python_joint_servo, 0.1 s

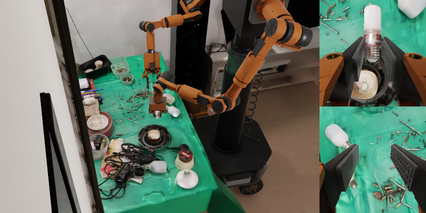R joints 125 -82 -112 -62 43 84 -70, 434 -113 156, 4 44 -90, 100 -10 -1, 44. L joints -113 -89 146 -69 -38 67 53, 444 71 123, -6 -39 -92, -99 15 0, 22. Torso joints 104. Base. Camera 701 1500 1616, -13 -70 -70, -98 19 0
right.servo_j([2.180, -1.438, -1.947, -1.089, 0.747, 1.472, -1.216])
right.gripper.move(0.044)
left.servo_j([-1.974, -1.551, 2.553, -1.197, -0.668, 1.162, 0.927])
left.gripper.move(0.022)
torso.move(0.104)
base.move(0.000, 0.000, 0.000)

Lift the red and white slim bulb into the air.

left.servo_j([-1.981, -1.668, 2.574, -1.086, -0.606, 1.135, 0.859])
left.gripper.move(0.012)
